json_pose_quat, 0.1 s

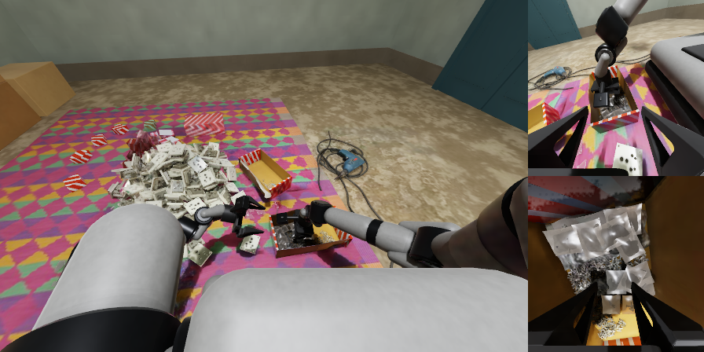R 443 -81 35, 0 14 -99, 100 -4 0, 52. L 400 72 205, 0 -94 -33, -99 6 -16, 82. Base. Camera 65 59 765, 70 1 -72, 0 -100 -1
{"right": {"position": [0.443, -0.081, 0.035], "rotation": [0.050, -0.718, -0.692, -0.049], "gripper": 0.052}, "left": {"position": [0.400, 0.072, 0.205], "rotation": [0.374, 0.524, -0.625, 0.442], "gripper": 0.082}, "base": [0.000, 0.000, 0.000]}

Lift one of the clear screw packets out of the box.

{"right": {"position": [0.443, -0.084, 0.029], "rotation": [0.048, -0.720, -0.691, -0.047], "gripper": 0.051}}
